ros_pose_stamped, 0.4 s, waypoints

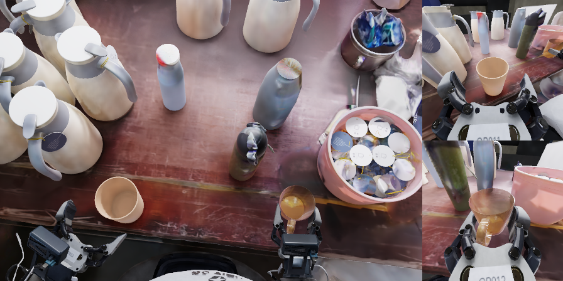R 298 -171 74, 100 7 -1, 7 -99 8, 72. L 223 242 136, 91 -41 -3, -41 -91 0, 126. Camera 142 26 874, 34 1 -94, 12 -99 3
right_pose: {position: {x: 0.2981, y: -0.1708, z: 0.0741}, orientation: {x: 0.708, y: 0.051, z: 0.705, w: 0.003}}
right_gripper: {position: 0.0723}
left_pose: {position: {x: 0.2232, y: 0.2420, z: 0.1365}, orientation: {x: 0.702, y: -0.150, z: 0.681, w: 0.146}}
left_gripper: {position: 0.1256}

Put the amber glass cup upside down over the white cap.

right_pose: {position: {x: 0.4020, y: -0.1516, z: 0.1916}, orientation: {x: 0.635, y: 0.228, z: 0.736, w: 0.060}}
right_gripper: {position: 0.0316}
left_pose: {position: {x: 0.2232, y: 0.2421, z: 0.1367}, orientation: {x: 0.702, y: -0.150, z: 0.681, w: 0.145}}
left_gripper: {position: 0.1261}
